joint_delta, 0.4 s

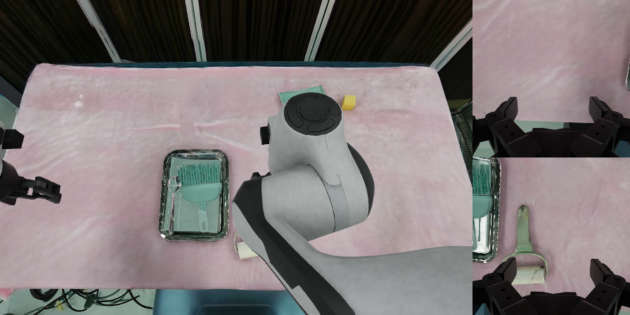R joints 3 -9 18 -148 2 140 -35, 409 -98 183, 2 -3 -100, 16 -99 3, 85. L joints 136 49 -114 -148 49 113 -61, 359 419 224, 0 0 -100, 7 -100 0, 85. Camera 204 -6 833, 39 2 -92, 3 -100 -1

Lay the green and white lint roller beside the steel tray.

R502478497482537491465499 L500500500500500500500501
